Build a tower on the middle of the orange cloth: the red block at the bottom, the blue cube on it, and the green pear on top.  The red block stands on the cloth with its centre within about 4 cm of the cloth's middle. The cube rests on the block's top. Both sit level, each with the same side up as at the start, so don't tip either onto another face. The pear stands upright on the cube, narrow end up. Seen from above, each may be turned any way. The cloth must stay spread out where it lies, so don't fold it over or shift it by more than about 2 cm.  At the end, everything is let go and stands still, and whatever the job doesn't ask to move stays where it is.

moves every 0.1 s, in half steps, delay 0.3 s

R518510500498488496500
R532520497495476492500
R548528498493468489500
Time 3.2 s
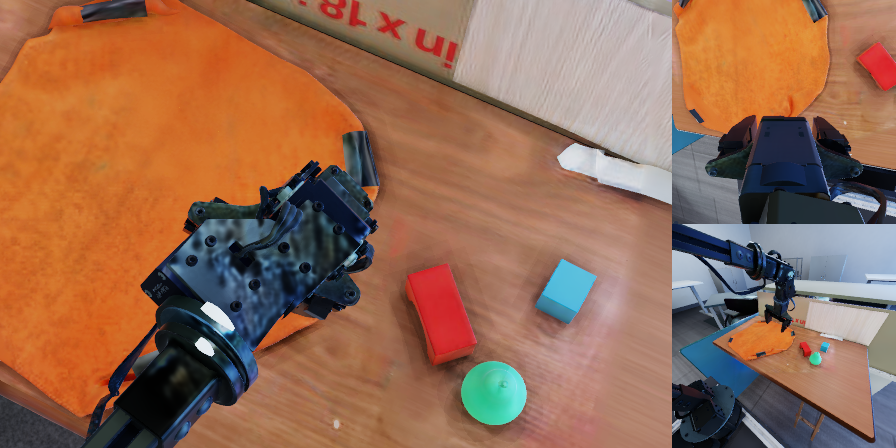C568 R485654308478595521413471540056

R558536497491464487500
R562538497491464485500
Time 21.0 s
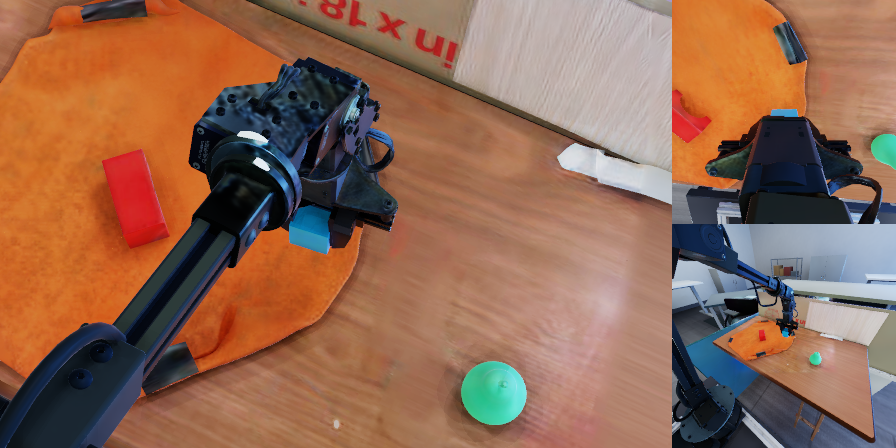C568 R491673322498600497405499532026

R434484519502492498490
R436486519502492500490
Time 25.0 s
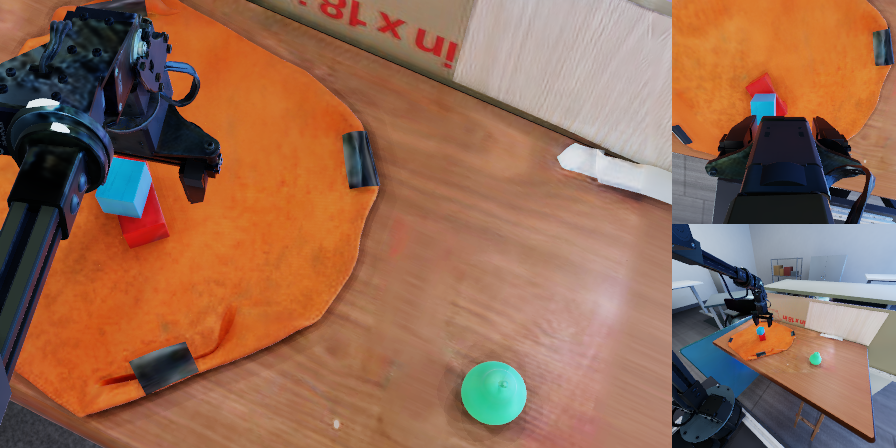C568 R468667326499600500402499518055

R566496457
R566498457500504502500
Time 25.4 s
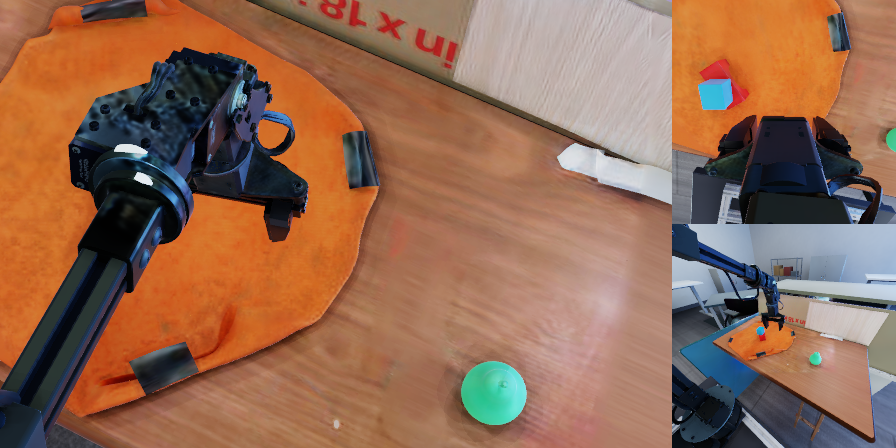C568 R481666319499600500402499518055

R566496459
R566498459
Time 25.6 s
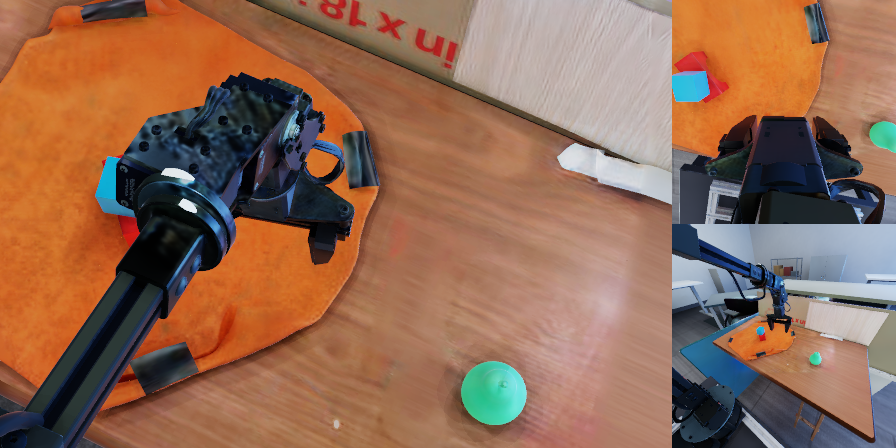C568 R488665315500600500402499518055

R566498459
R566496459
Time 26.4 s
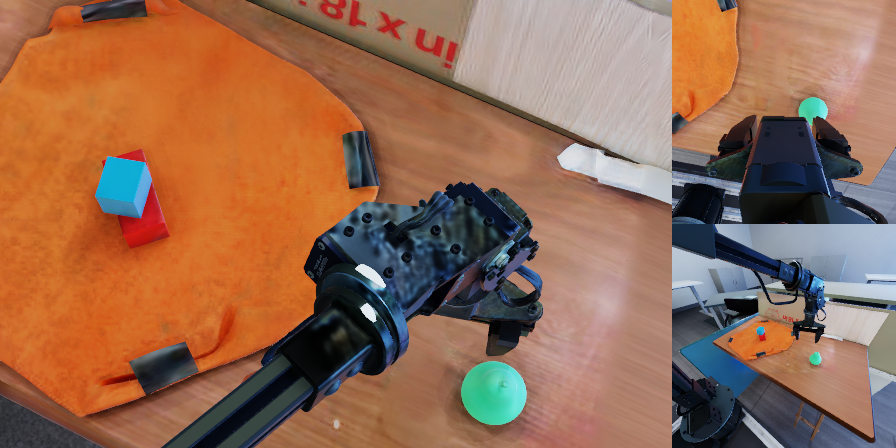C568 R513664301501600501402501519055

R525510484
R517510487
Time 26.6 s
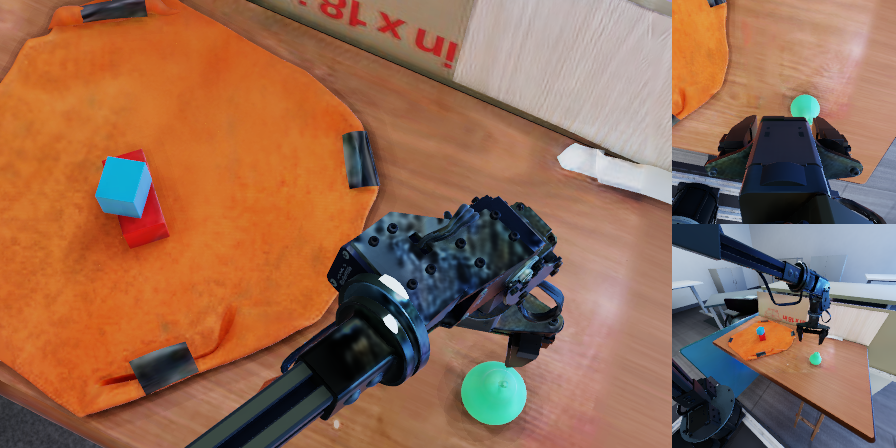C568 R515665299501600501402501519055

R515512491
R513514493
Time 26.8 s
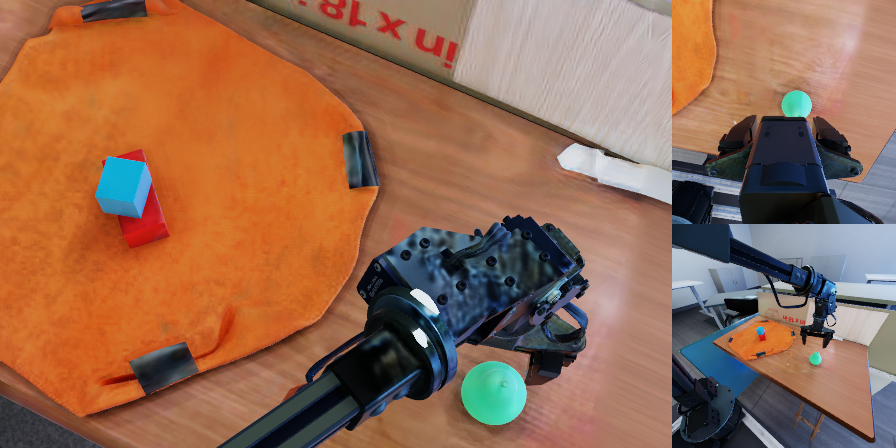C568 R518666297500600500402500520055

R513512493
R508508495
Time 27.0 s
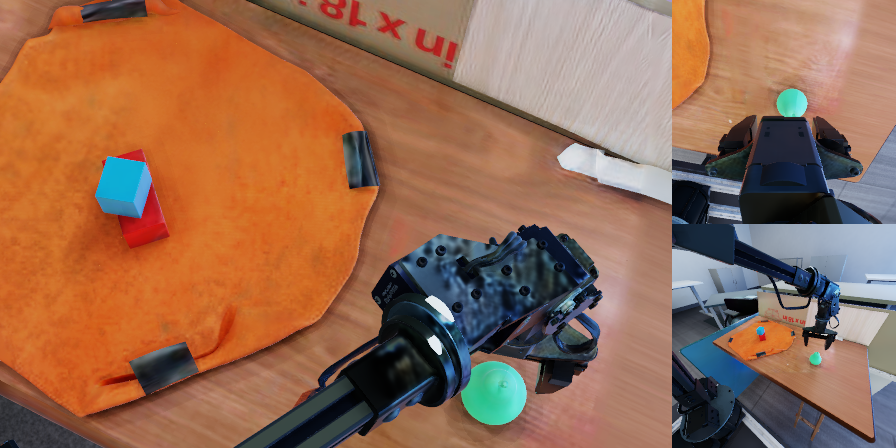C568 R519667296500600500402500520055

R506510497
R506514497
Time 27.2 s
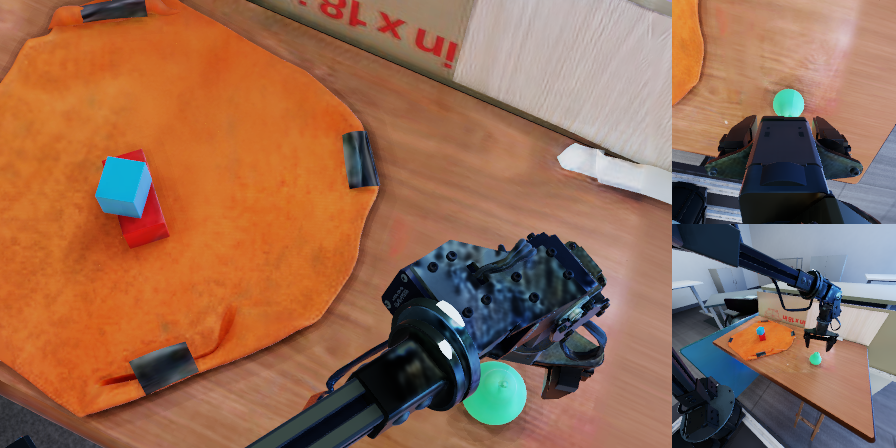C568 R521668296500600500402500520055

R504514496
R502508496
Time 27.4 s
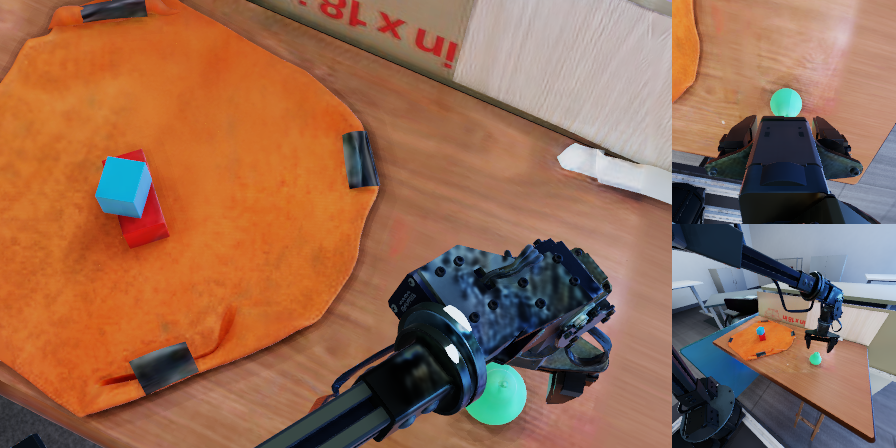C568 R521669295500600500402500520055

R500504498
hold
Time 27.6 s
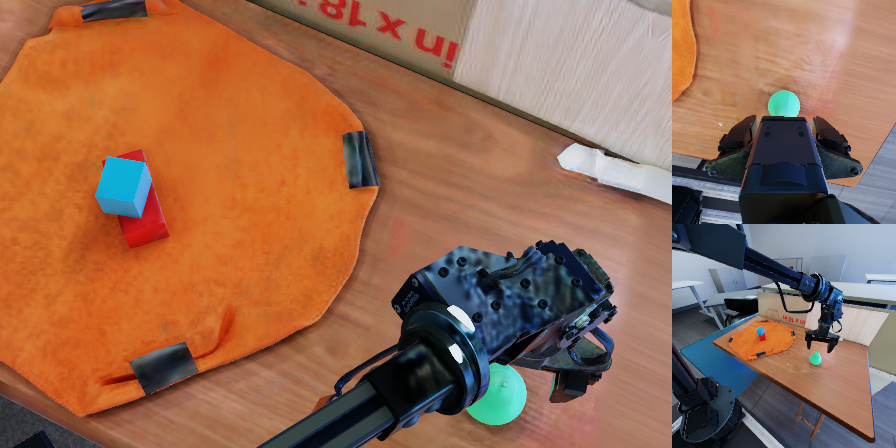C568 R522669295501600500402501520055

hold
hold
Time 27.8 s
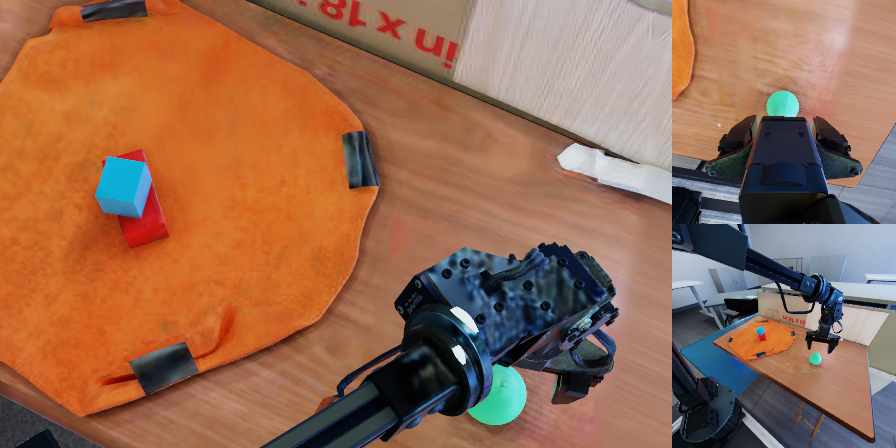C568 R522670295501600500402501520055

hold
hold
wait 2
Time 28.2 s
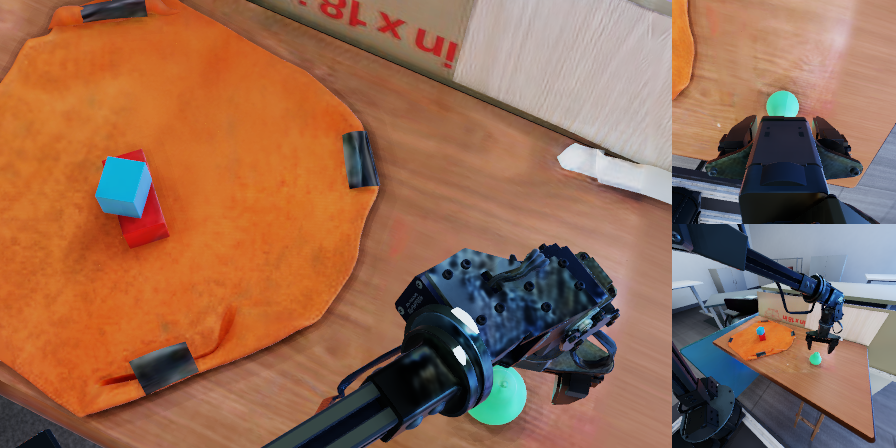C568 R522670295501600500402500520055

hold
R498518500
R496532500
R494534498
R496526498
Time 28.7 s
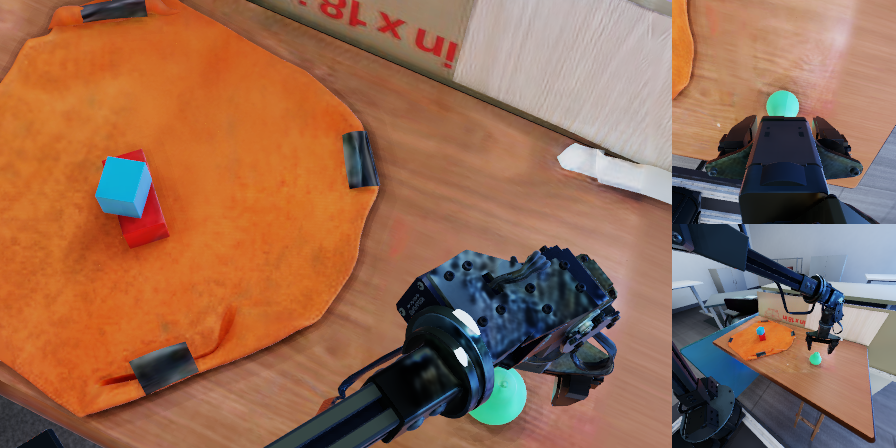C568 R522671295501600501402501520055

R498520500
R500518500
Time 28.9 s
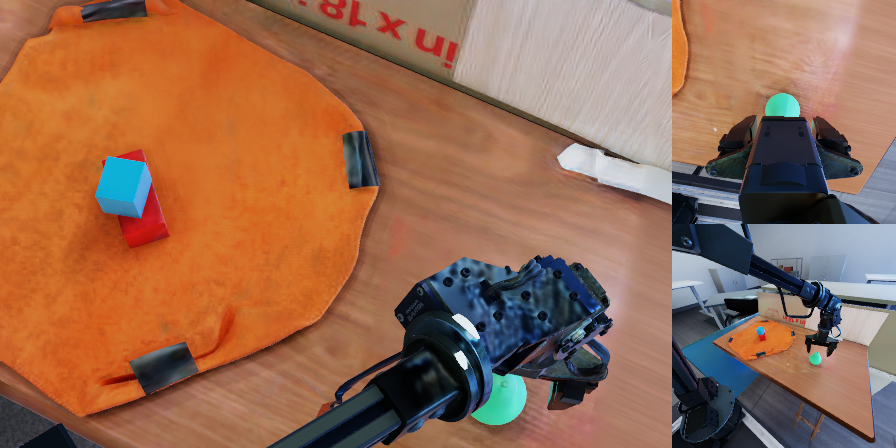C568 R522674295501600500402500520055

R500516500
R500512500
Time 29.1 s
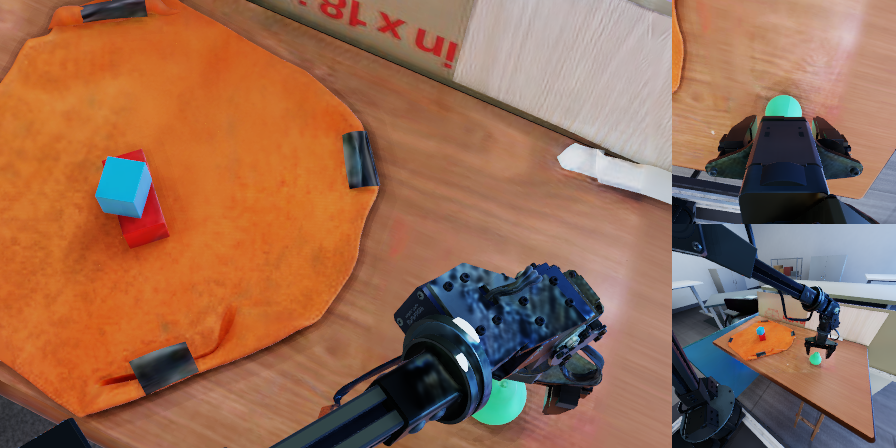C568 R522676295501600500402500520055

R498512500
R498514500
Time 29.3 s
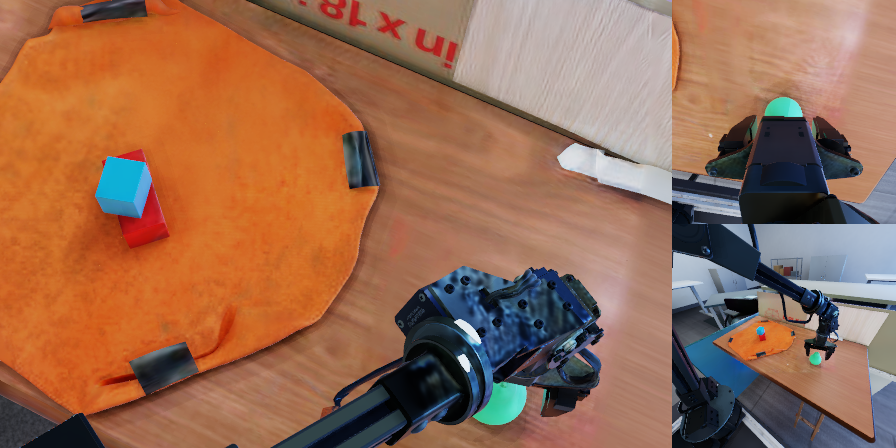C568 R522678295500600500402500520055

R498514500
R500506500502500502460
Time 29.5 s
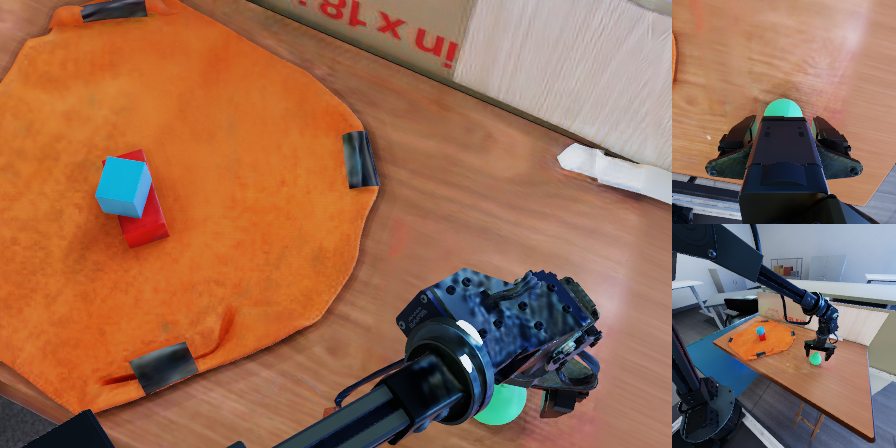C568 R522679295500600500402500520055

R500500500502500502460
R500500500500500500468
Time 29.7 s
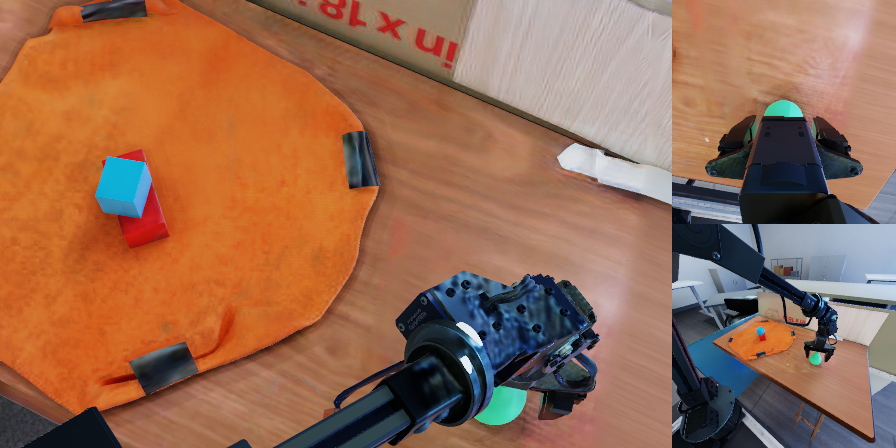C568 R522681295500600500402500520055

R500500500500500500475
R500498500500500500476
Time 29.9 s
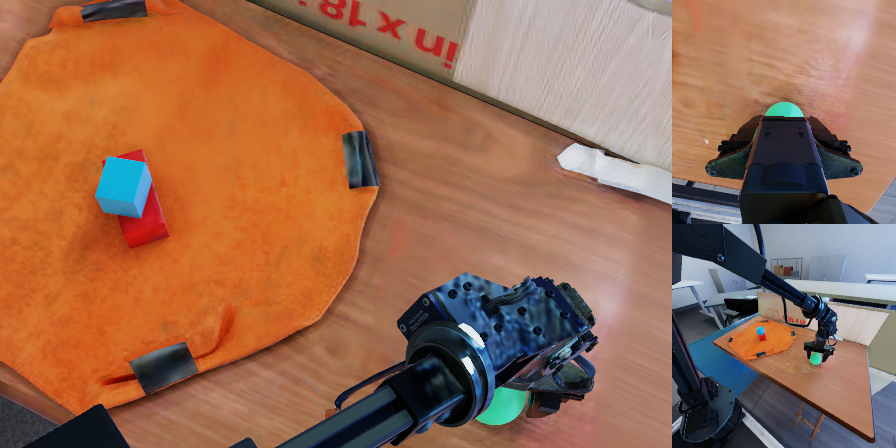C568 R522681295500600501402499520039

R500500500500500500476
hold
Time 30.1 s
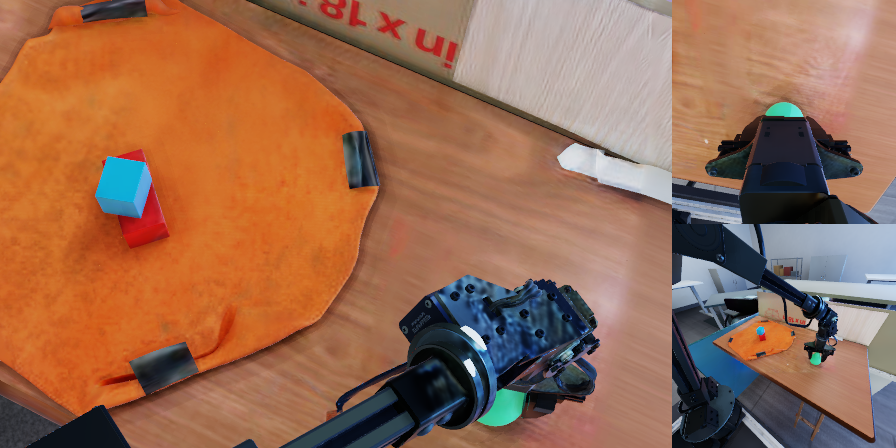C568 R522681295500600501402499520035

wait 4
R498480500
R498460502
R481448512
R468440523
R449450532
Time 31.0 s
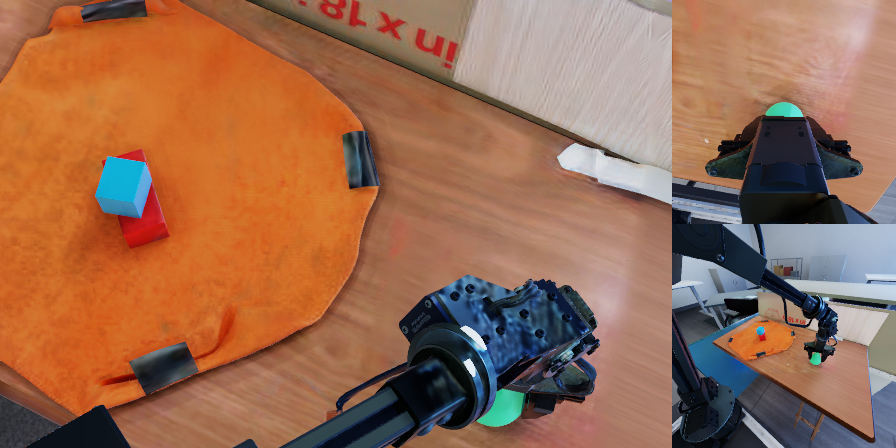C568 R521681295498600500402498520035

R439460537
R435468539
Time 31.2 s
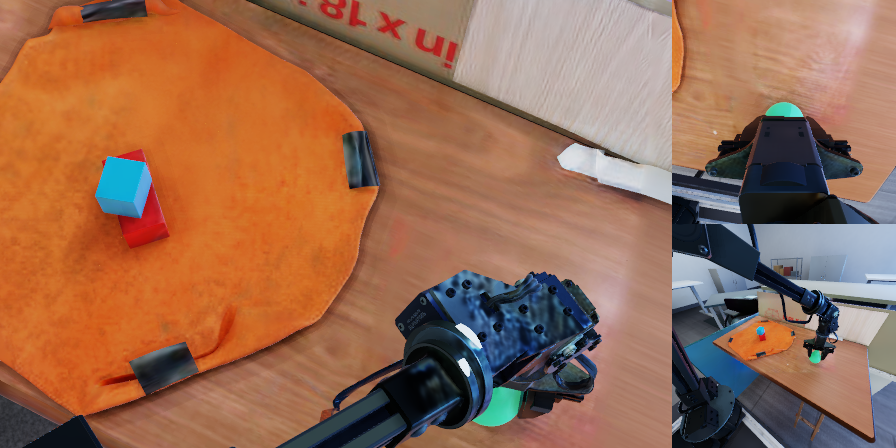C568 R520676295498600500402498521035

R433476536498496498490
R431478536
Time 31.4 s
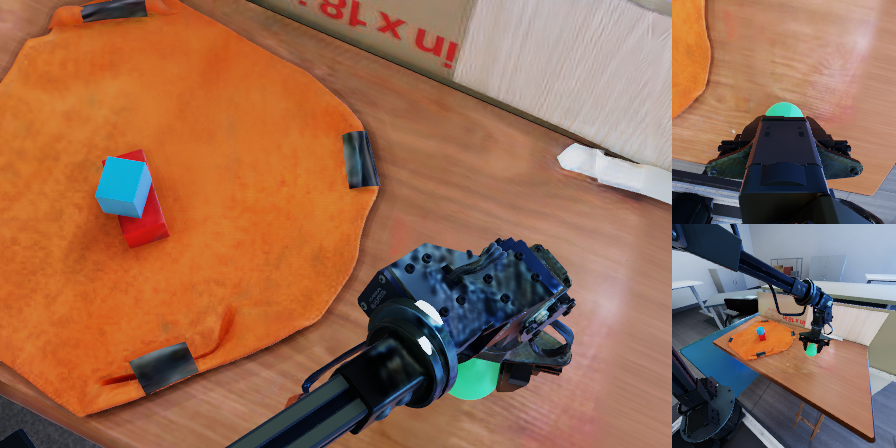C568 R515672298499600501402499521035

R431480534
R431480534
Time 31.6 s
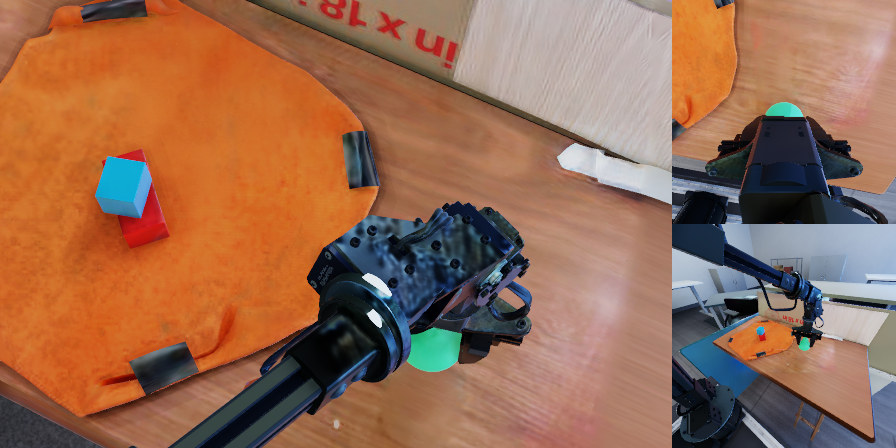C568 R509669302499600502402499521035

R433480534
R431482534498494498490
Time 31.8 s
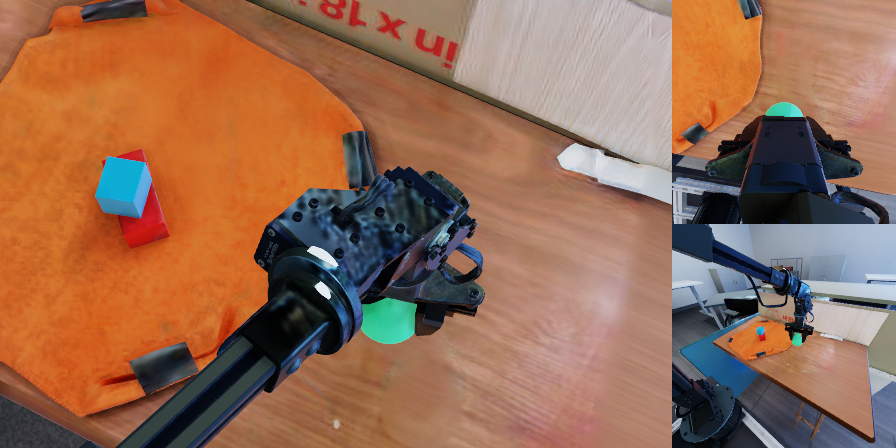C568 R503668306499600502402498521035

R433480532498494498490
R433480532
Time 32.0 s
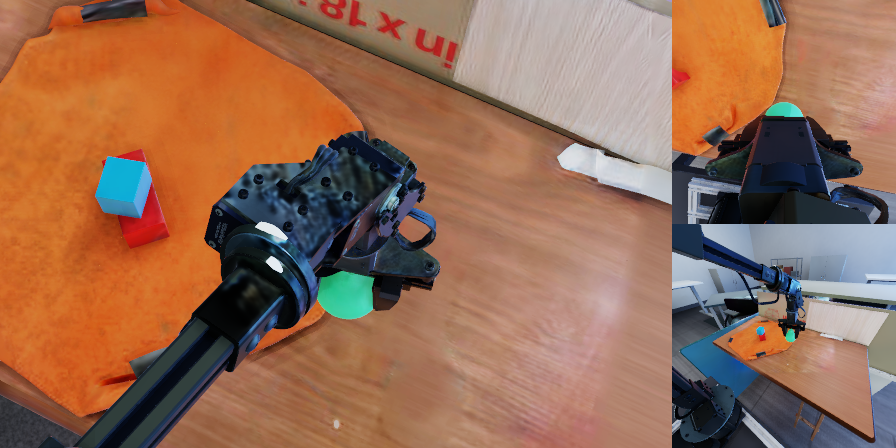C568 R496666309498600502402498521035

R435478537
R433478536
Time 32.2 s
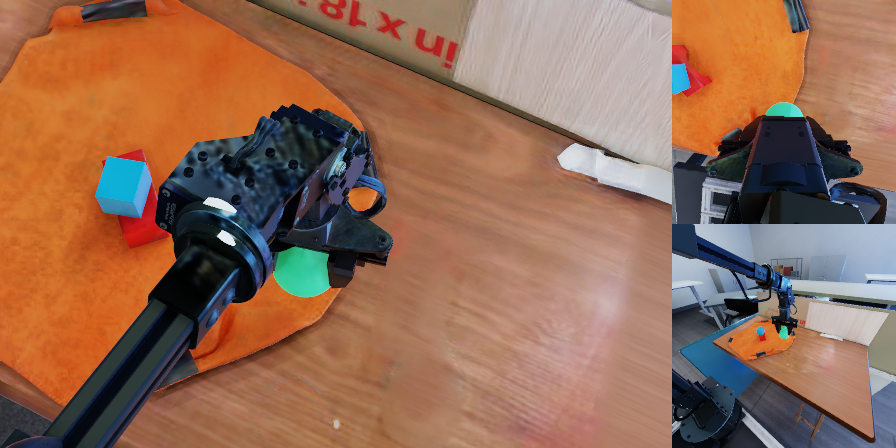C568 R490665312498600500402498521035

R433480536
R433484534
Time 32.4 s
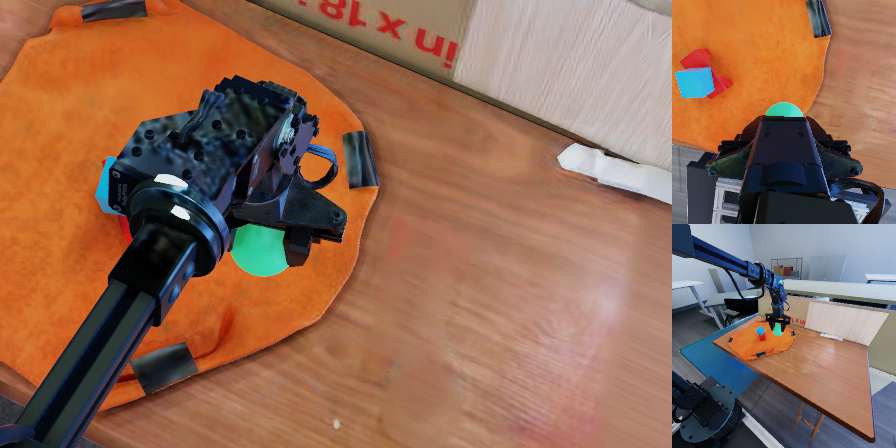C568 R483664316498600500402498521035

R437488533
R458494521
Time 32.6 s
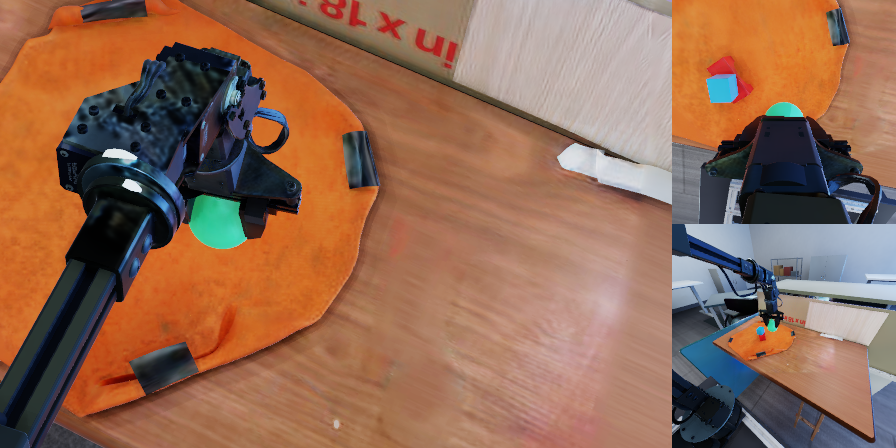C568 R477661319498600501402498521035

R464502517
R466506517
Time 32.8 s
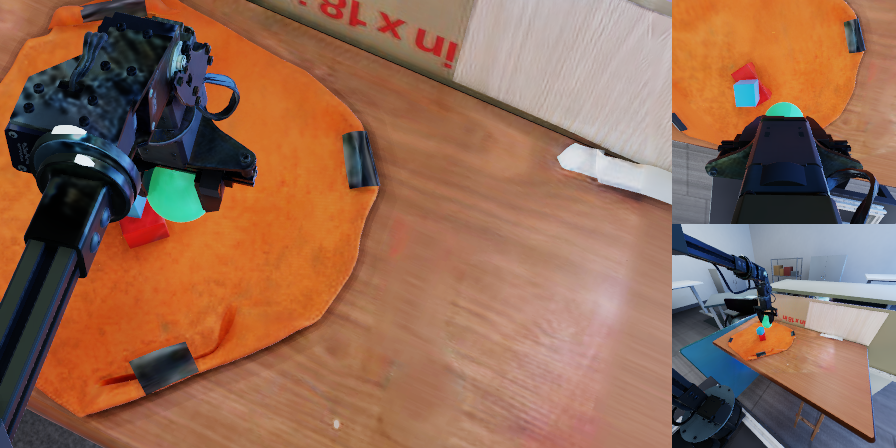C568 R471660323498600502402498520035

R464508517496498498490
R473506514
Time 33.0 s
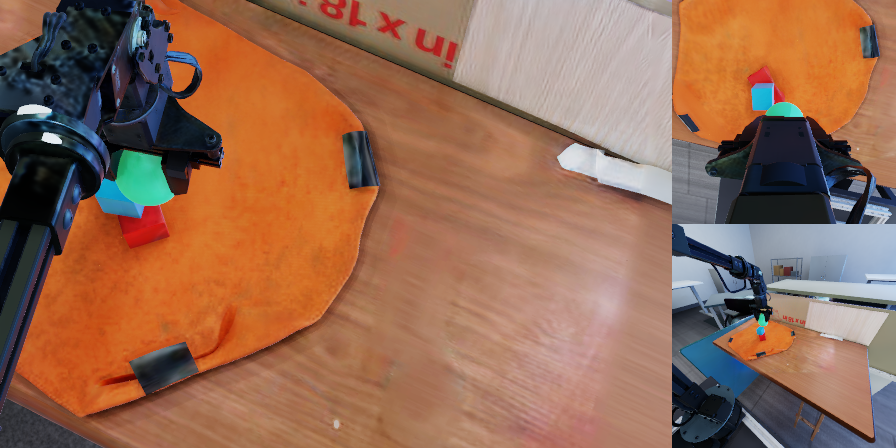C568 R467659325498600502402498520035

R483510509
R490514503
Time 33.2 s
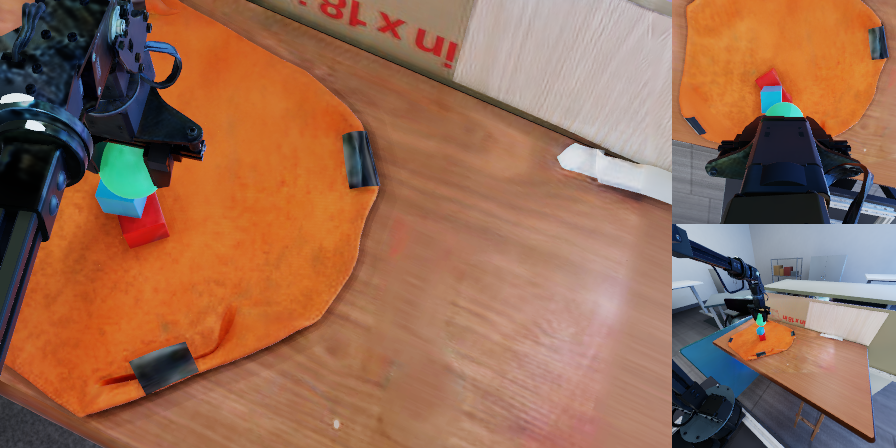C568 R464660326498600501402498520035

R492514501
R492516503
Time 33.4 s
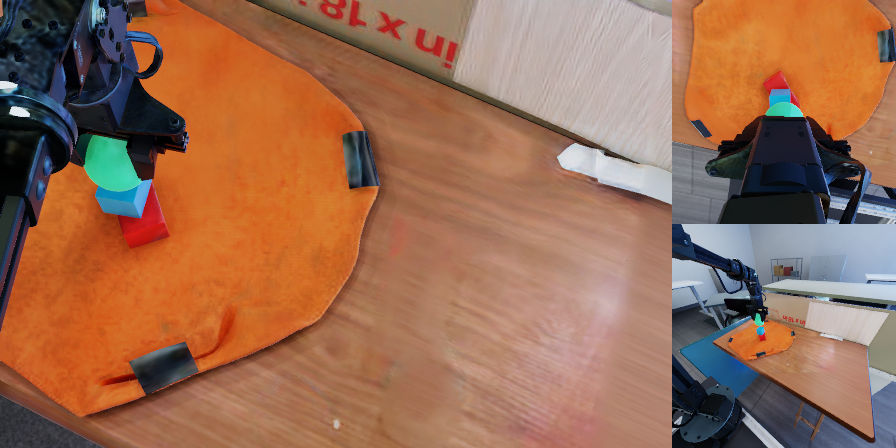C568 R462661328498600500402498520035

R494512501
R496512500
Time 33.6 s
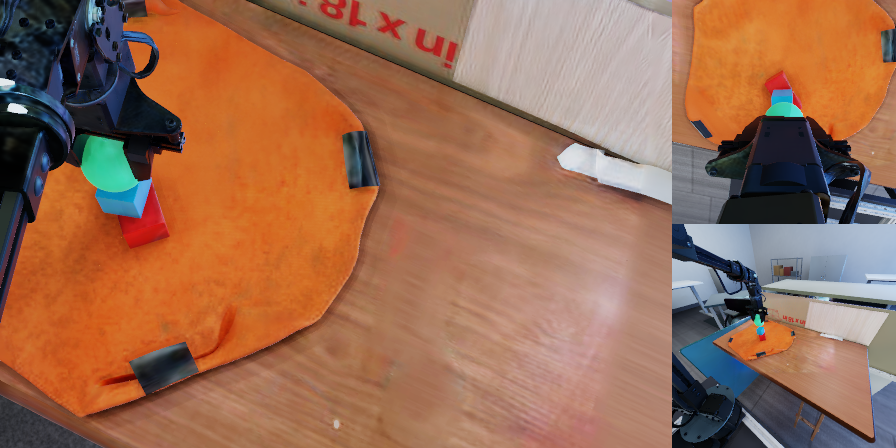C568 R461662328498600500402498520035

R496514500
R496512500
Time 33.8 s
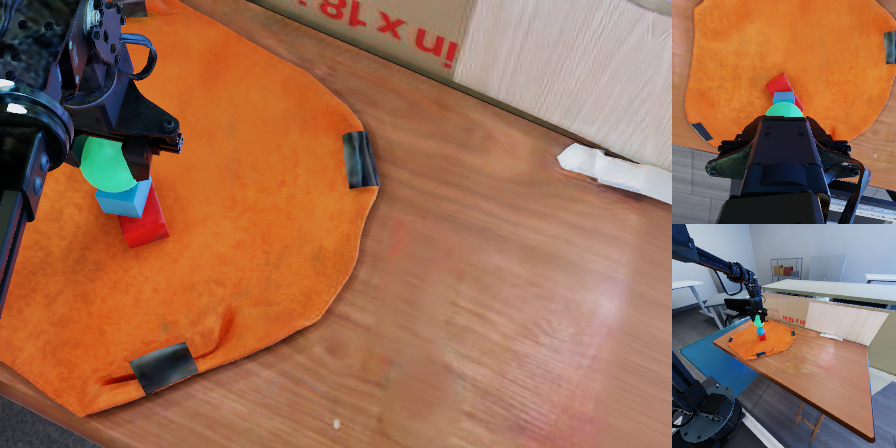C568 R461663328498600500402498520035

R496506498
hold
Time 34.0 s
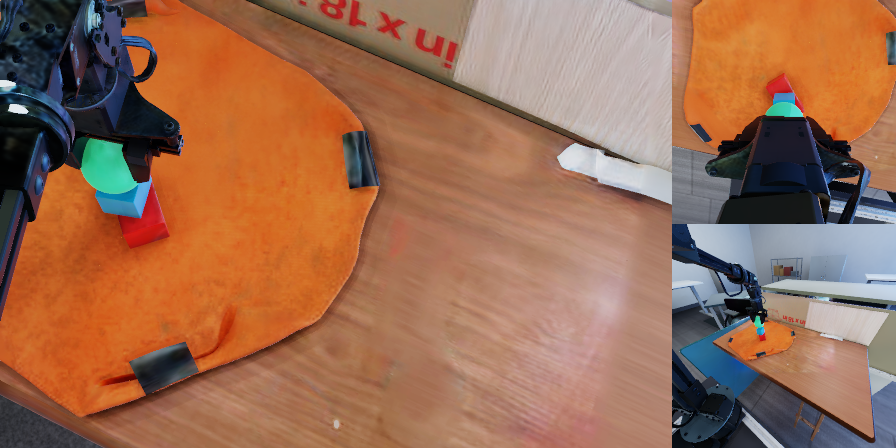C568 R461664328498600500402498520035

hold
hold
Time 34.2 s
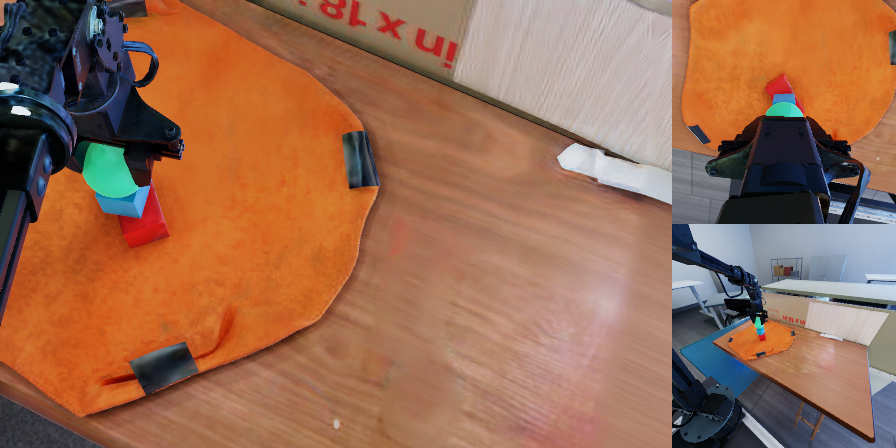C568 R461665328498600500402498520035

hold
hold
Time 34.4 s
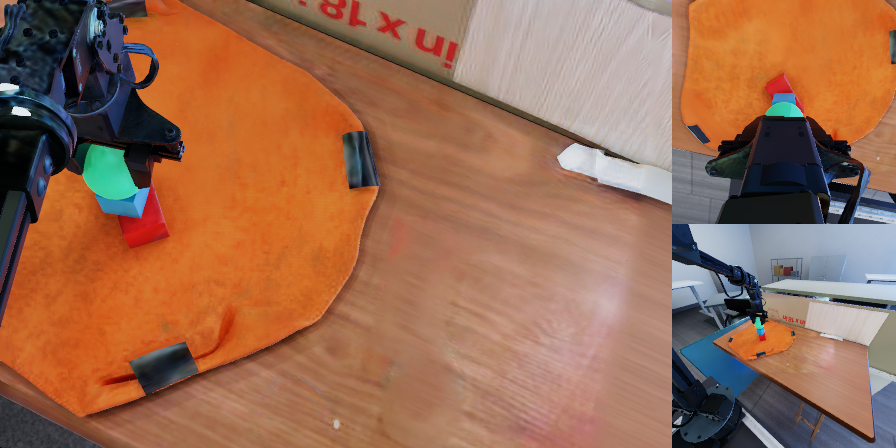C568 R461666328498600500402499520035

hold
hold
hold
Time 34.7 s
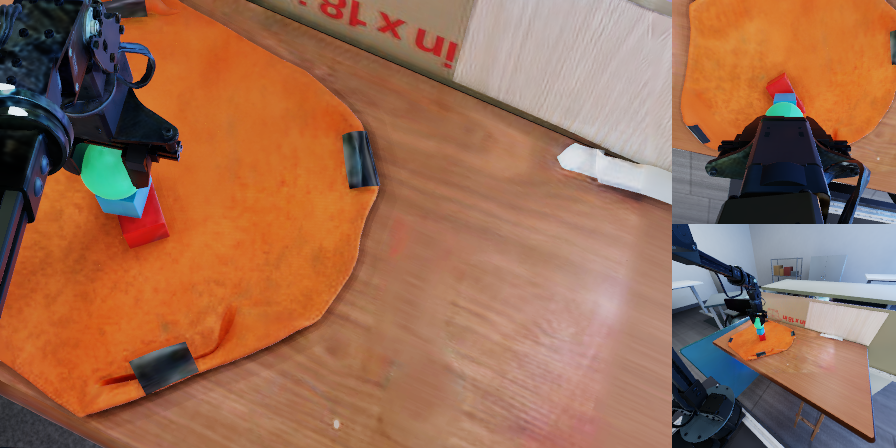C568 R460666328499600500402499519035

R500502500
R500506500
R500504502500498498514
R500502500500498498509
R500500500500500500506
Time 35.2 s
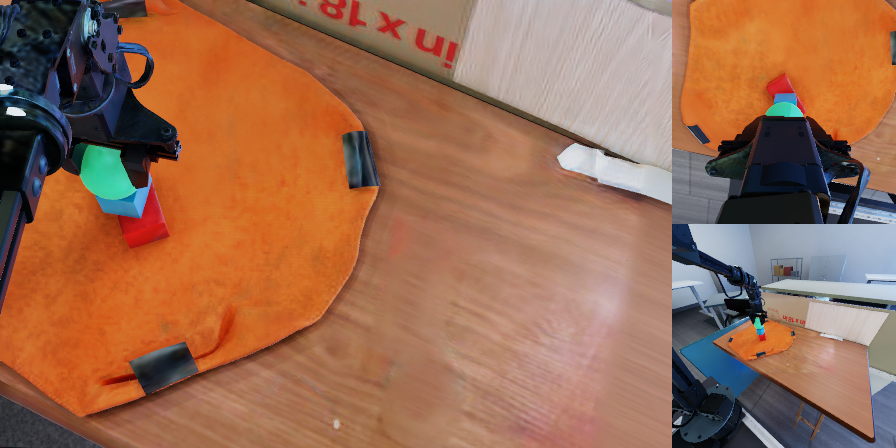C568 R460666328499600500402499519035

hold
hold
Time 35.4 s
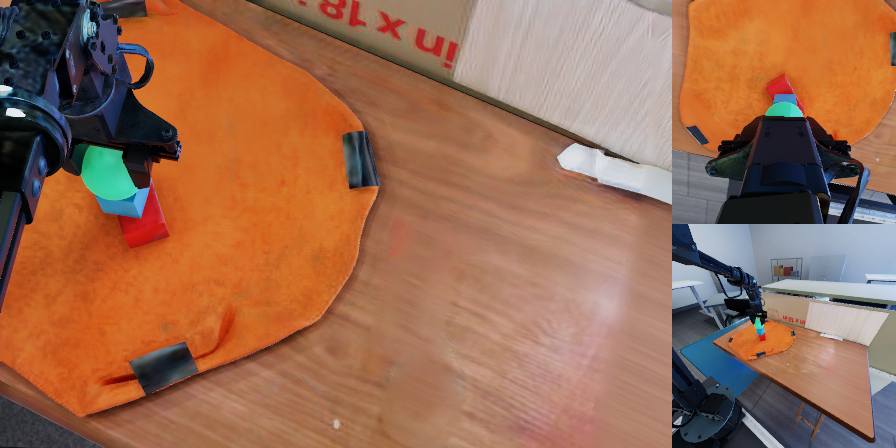C568 R460666328500600500402500519040

hold
R500486500500500500508
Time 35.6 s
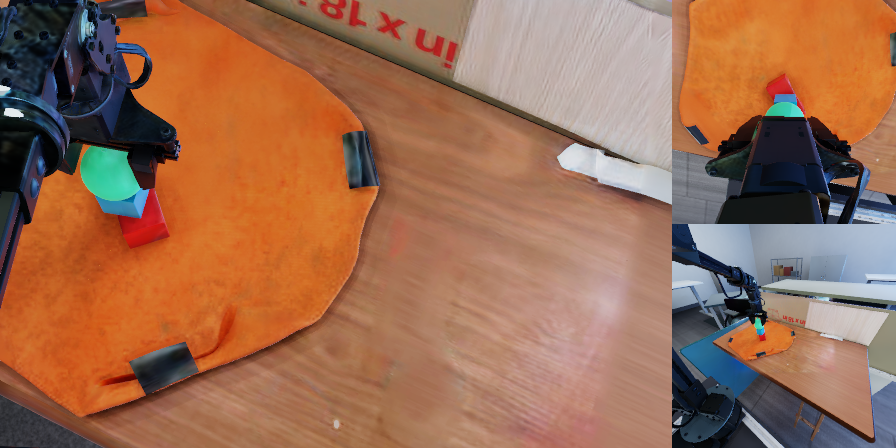C568 R460666328500600500402500518044

R500466500500500500508
R500448500500500500505
R500434502
R501434492
